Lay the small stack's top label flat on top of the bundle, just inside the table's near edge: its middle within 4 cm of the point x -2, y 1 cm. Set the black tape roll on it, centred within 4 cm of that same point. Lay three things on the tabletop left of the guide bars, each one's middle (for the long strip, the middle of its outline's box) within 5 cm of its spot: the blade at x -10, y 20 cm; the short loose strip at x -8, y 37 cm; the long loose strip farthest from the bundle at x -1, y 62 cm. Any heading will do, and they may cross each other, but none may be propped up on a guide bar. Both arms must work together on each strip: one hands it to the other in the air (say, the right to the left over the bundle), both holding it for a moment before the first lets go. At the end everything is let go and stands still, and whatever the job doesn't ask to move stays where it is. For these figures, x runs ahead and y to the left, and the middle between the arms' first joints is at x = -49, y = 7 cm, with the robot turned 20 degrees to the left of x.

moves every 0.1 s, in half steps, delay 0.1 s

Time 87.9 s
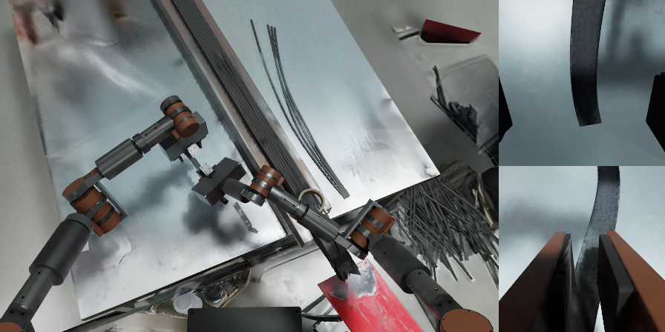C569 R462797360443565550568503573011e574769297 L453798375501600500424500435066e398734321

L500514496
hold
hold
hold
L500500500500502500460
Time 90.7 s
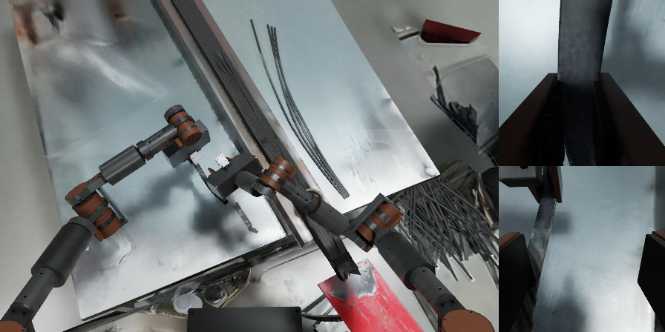C569 R481782362457573553580503560051e579764303 L454803373501600499424500435012e398738320

R591440514491522491500
R589438514491522491500
R589438514491522491500
R589438512491522491500
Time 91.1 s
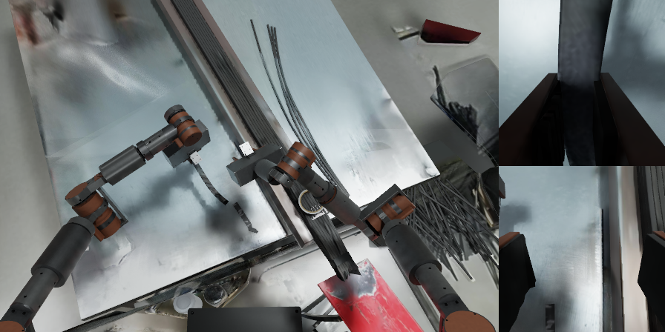C569 R501770364472580553589501546051e582758309 L454803373501600499424500435012e398738320

R549464508496512496500
R510488505
hold
hold
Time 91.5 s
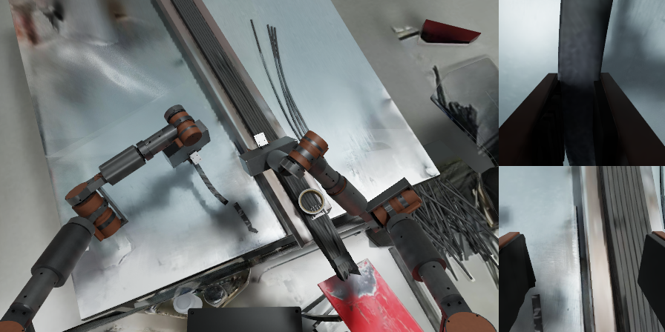C569 R507764365476581553591500541051e585754312 L454803373501600499424500435012e398738320

R505506514e506498503
R518524550498498498500e523494510
R538544590496494496500e545486516
R564558624496496496500e562480521
R592562644e570476522
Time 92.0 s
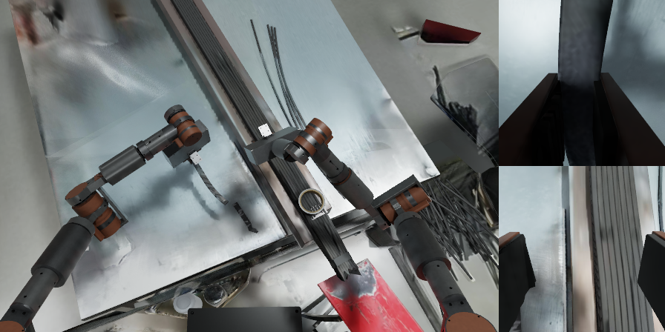C569 R512772379476582551590499544051e590752314 L454803373501600499424500435012e398738320

R614558646500504502500e573474518
R623548633502506502500e569476514
R611534606502508502500e553478511
R571518562502506502500e530486507
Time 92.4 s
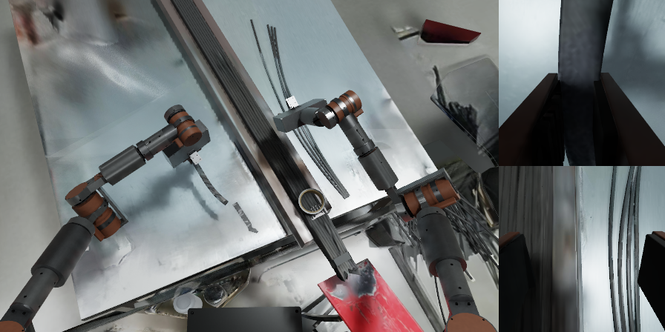C569 R537784410476582552591500542051e604748317 L454803373501600499424500435012e398738320

R530506525e512494503
R506502505
hold
hold
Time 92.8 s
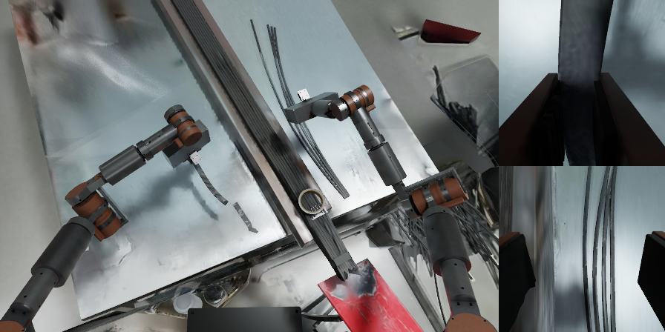C569 R541785413476582553591500541051e607746318 L454803373501600499424500435012e397740319

hold
L493536491e491522493
L477612470e466572475
L463664445e449602458
L467638441e455586460
L484558471e482536480
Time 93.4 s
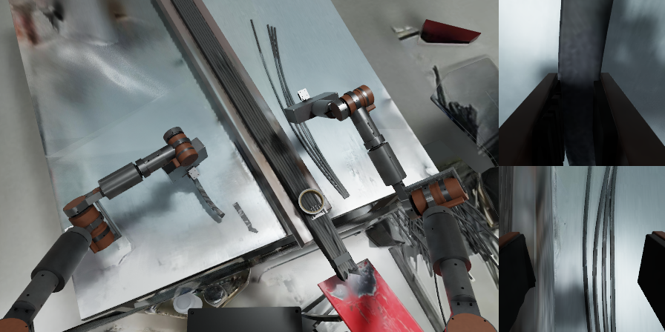C569 R541785413476582553591500541051e607746318 L449825366501600500424500435012e392751315

L497514494
hold
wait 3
L500504500
L500506500
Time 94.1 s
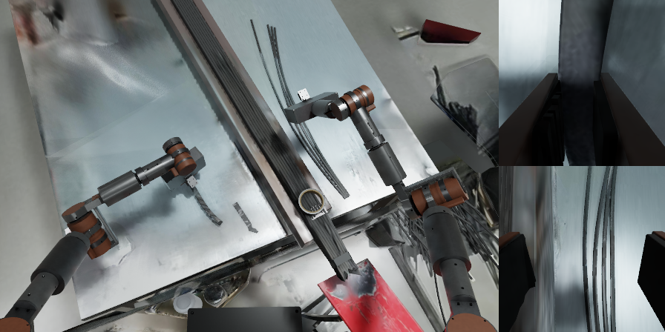C569 R541785413476582553591500541051e607746318 L448830364501600499424500435012e390756312

Le509516489
Le509518489
L502504498
L500504500
